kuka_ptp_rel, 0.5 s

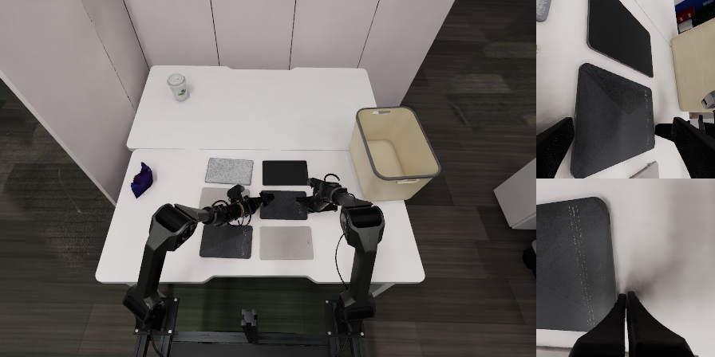R joints 7 121 -68 11 34 5, 393 -224 17, 14 15 -98, -13 -98 -17, 0. L joints -34 127 -61 27 -32 -80, 406 -31 62, 55 -65 -52, -2 -63 78, 95. Camera -152 -34 1096, 54 -1 -84, 1 -100 2

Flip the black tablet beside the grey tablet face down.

R: PTP_REL {A1 -0.72, A2 -1.76, A3 0.17, A4 -0.19, A5 1.61, A6 -0.10}
L: PTP_REL {A1 1.22, A2 -2.50, A3 1.05, A4 2.95, A5 0.66, A6 -2.08}
L: GRIP(95.9)
